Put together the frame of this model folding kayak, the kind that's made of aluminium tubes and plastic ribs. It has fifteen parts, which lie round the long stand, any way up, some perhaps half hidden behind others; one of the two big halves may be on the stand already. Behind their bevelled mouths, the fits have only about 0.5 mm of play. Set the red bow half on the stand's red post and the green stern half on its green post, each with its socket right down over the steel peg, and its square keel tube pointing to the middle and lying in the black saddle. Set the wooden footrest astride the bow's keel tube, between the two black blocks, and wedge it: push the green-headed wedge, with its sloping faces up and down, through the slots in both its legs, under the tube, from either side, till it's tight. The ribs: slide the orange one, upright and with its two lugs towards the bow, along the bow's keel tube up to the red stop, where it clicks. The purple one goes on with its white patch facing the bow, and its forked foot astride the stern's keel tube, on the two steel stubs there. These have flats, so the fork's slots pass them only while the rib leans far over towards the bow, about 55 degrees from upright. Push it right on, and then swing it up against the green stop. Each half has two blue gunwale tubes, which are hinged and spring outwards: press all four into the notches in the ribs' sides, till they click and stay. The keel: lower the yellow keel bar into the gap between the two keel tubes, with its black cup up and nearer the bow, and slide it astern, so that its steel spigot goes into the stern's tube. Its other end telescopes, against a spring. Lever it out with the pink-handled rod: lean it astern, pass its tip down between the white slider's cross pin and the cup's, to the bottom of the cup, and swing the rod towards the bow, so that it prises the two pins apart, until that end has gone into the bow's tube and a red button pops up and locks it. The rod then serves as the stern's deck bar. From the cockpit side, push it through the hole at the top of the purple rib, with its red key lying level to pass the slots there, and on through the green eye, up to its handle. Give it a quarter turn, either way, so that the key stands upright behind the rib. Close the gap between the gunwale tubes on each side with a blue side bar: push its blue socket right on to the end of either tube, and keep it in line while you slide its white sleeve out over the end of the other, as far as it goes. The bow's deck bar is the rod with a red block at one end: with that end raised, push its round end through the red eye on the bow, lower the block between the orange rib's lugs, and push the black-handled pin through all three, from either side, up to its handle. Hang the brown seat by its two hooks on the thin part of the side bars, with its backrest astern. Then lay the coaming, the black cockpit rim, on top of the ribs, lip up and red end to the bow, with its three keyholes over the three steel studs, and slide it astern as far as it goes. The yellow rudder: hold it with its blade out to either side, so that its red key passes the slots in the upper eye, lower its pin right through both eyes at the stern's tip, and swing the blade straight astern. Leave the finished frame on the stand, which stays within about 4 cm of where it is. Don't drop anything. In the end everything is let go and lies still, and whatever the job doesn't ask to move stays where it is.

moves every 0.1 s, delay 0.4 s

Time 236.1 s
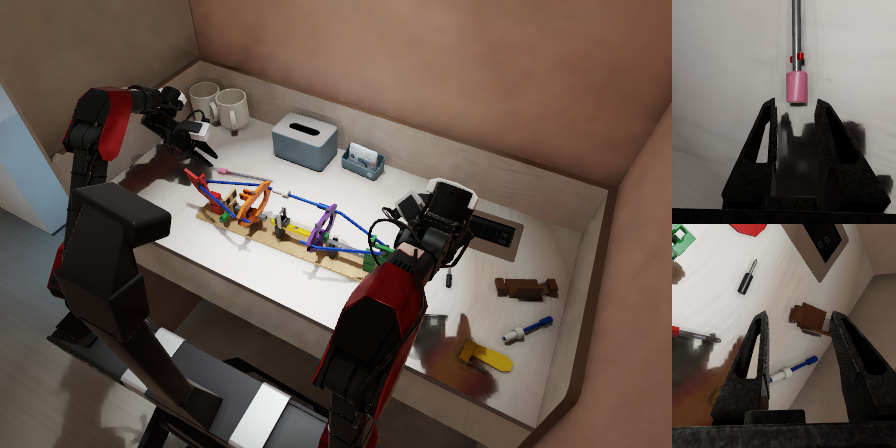C549 R550667388532570563575440528036 L417705487564577505476525406021

L506512500501500500509
L507514499500501501505
L504508498
L503506500
L504506501
L504507500
L504508499
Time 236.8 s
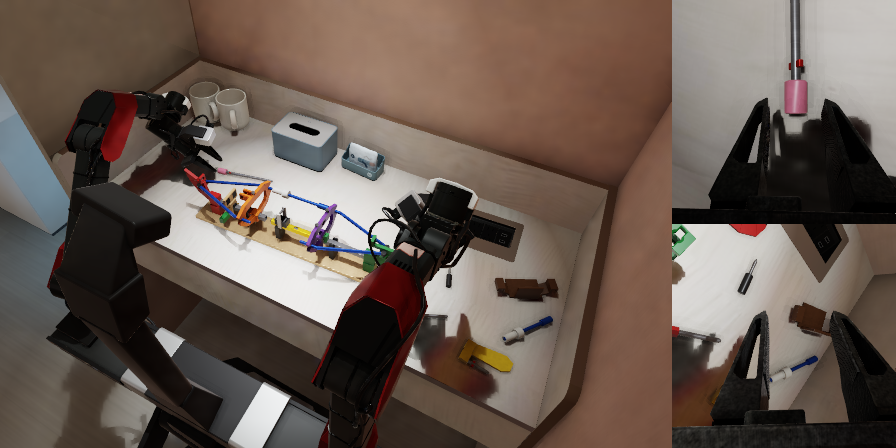C549 R550667388532570563575440528036 L420709487564577504476526406029

L503506500
L503505500
L503505500
L502503500
hold
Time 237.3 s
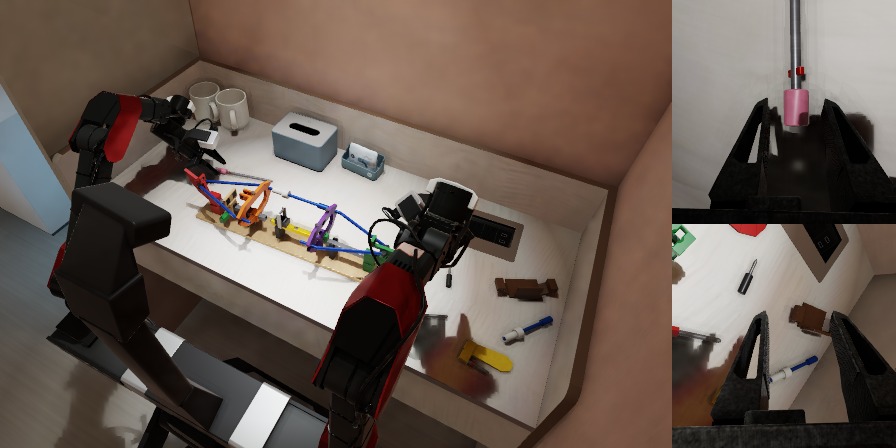C549 R550667388532570563575440528036 L422712487564577504476526407029

hold
hold
R500500500500500500491 L500501500500499500471
R500500500500500500491 L500501500500499500471
R500500500500500500494 L500500499500500500484
L500500499500500500485
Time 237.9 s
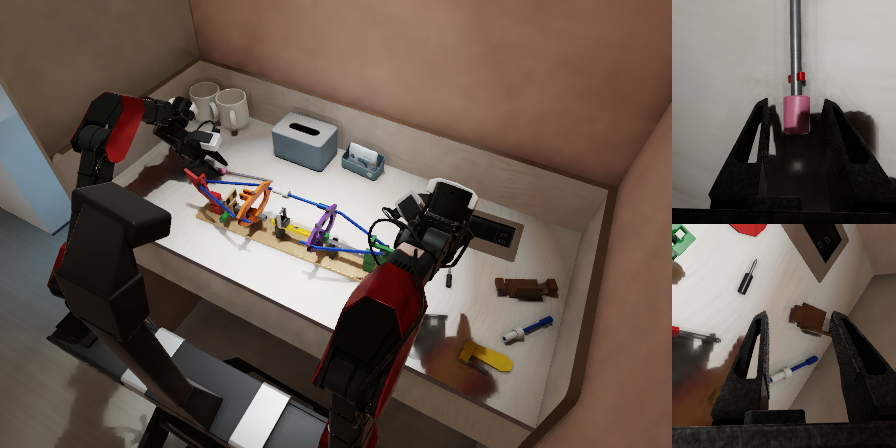C549 R550667388532570563575440528036 L422713487564576504476526407029

L500500500501500500485
hold
R487499508503497497500 L500493499
R474498516506494494500 L501486499499499501490
R469498516507493494500 L501483499
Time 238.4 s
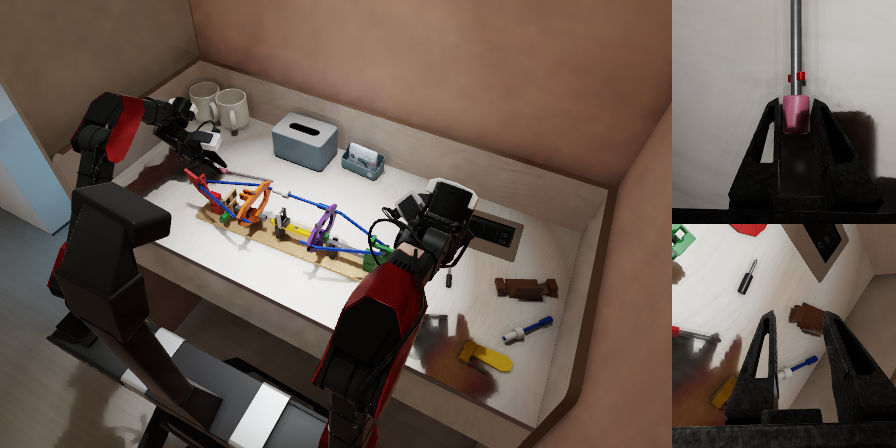C549 R550667388532570563575440528026 L422713488564576505476526406016

R468498515507493495500 L506477498500498499490
R467498516508493494500 L508476495499496500490
R465498517508492494500 L510474493499495500490
R476500510505494497500 L508481496
R477500511505495496500 L509481493499496500490
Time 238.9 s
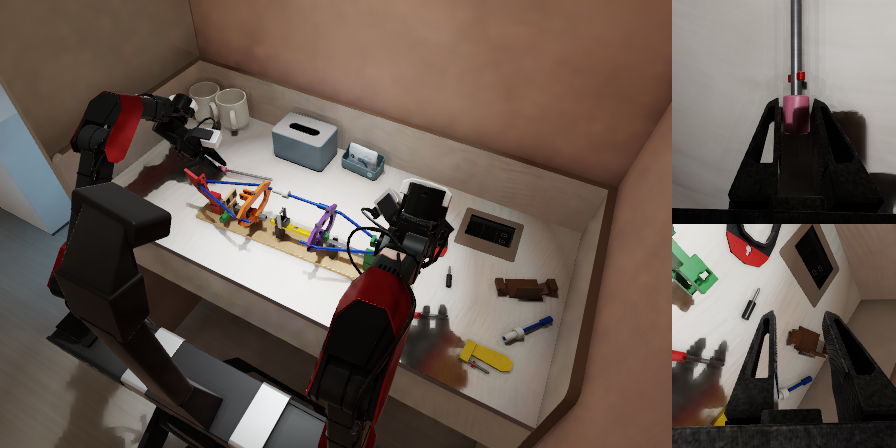C549 R542667394532563570569433528026 L423709486563578504477524406016

R472500515506494494500 L512479488496492501490
R464502518506491494500 L517473484496492501490
R476502512504494496500 L513478489499496500490
R477502512505495496500 L512480488499495499490
R472501515506494495500 L512479485496491500490
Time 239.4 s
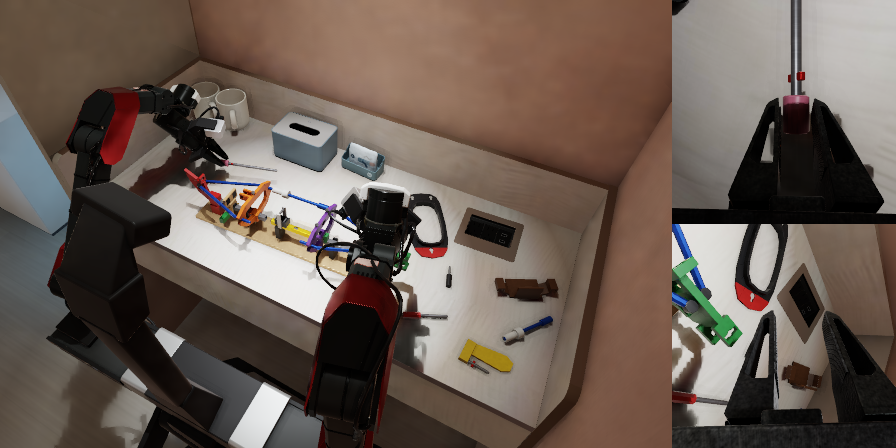C549 R528666401530552580560424527026 L427701483561579506486518403016

R464503518506491494500 L515474480496491500490
R476504512504494496500 L512480486498495499490
R477504512504495496500 L510481487498494499490
R472502515506494494500 L510479484496490499490
R464502518507492494500 L513474479497491499490
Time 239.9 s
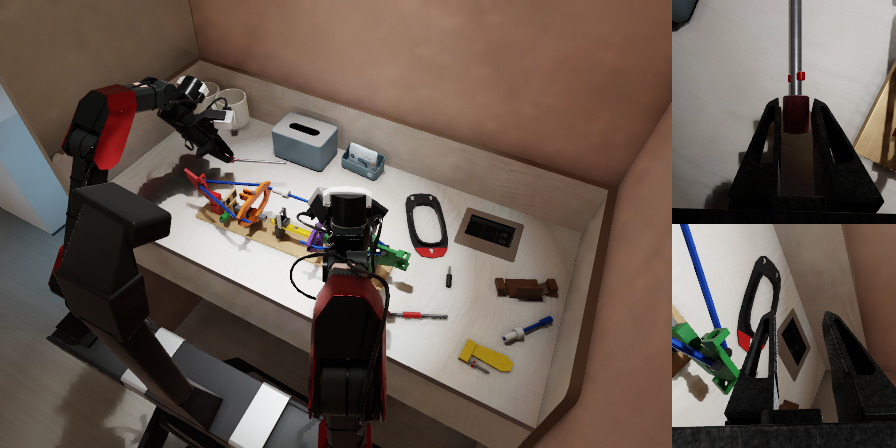C549 R514664408524539589550417523026 L433692476559581508500510400016

R476505512503495496500 L510479485499495498490
R477505512503495496500 L508481485499494498490
R472502516506494495500 L508480482497491498490
R465503519507492494500 L510475476496491498490
R477506513503495496500 L507481483498495498490
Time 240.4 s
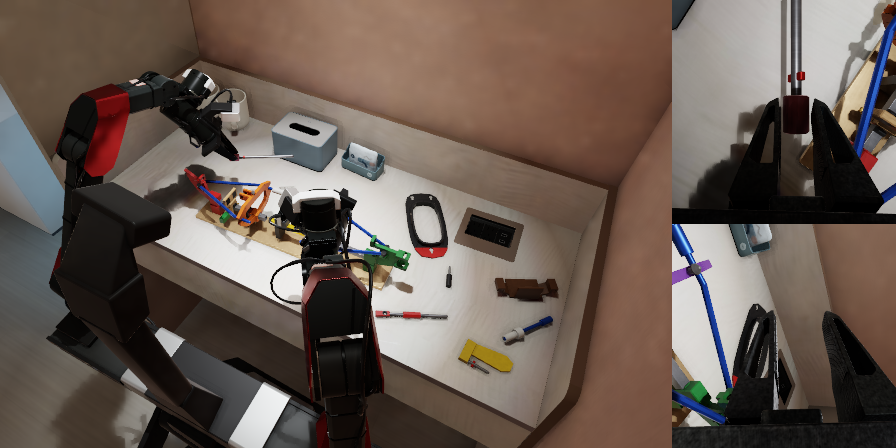C549 R500664415517528595541411519026 L439683467557581511514503401016

R477505513503495496500 L506482485499495498490
R472500516506494495500 L505481482497491497490
R465500518508493494500 L507477477497491497490
R476502514505495496500 L505481483499494497490
R476504514504495496500 L504484485498495497490
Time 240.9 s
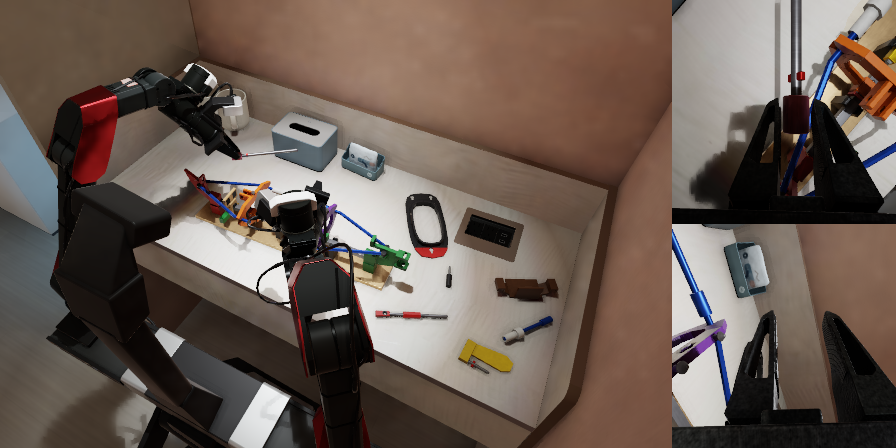C549 R488664421510518598532406514026 L442675459557581514528496404016

R471501517506493495500 L502484484497493497490
R464502519507492495500 L503482482497493497490
R476505513504495496500 L503485487499496497490
R476505514504495496500 L502489492500498498490
R474502516506494495500 L501492494500497498490
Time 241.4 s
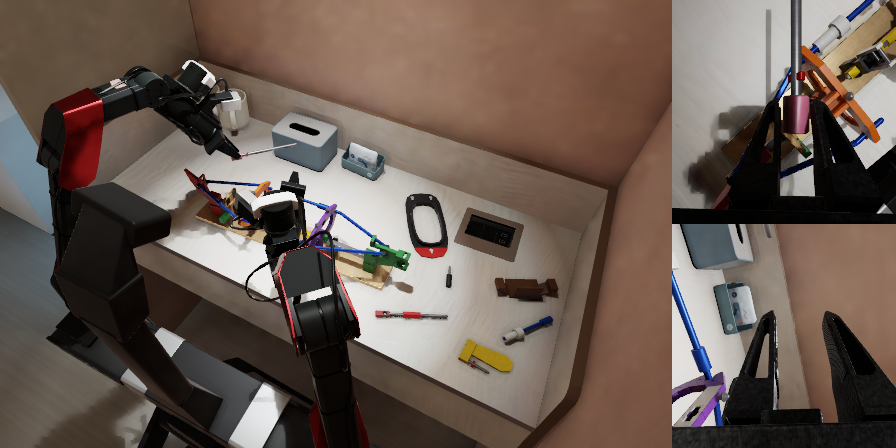C549 R473662428500504600522402504026 L444668450557580517543488411016

R472501517506494496500 L501491494500497498490
R479505513503496497500 L500492494
R485504512502497497500 L500495497
R488502512502497498500 L500497499
R490501511502498499500 L500497500
